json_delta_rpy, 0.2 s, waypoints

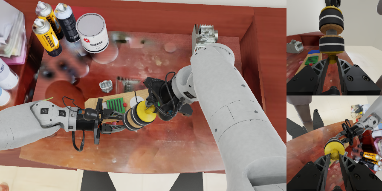R 348 -18 270, -3 46 -89, 42 81 41, 22. L 341 51 147, 5 -98 -21, -100 -6 1, 22. Camera 103 -12 972, 38 2 -93, 6 -100 0

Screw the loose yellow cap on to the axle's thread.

{"right": {"position": {"x": -0.2, "y": 0.2, "z": -0.3}, "rotation": {"roll": -1.2, "pitch": 6.4, "yaw": -12.6}, "grip": 0.00}, "left": {"position": {"x": -0.2, "y": -0.1, "z": -0.1}, "rotation": {"roll": 0.0, "pitch": 0.1, "yaw": -0.1}, "grip": 0.00}}
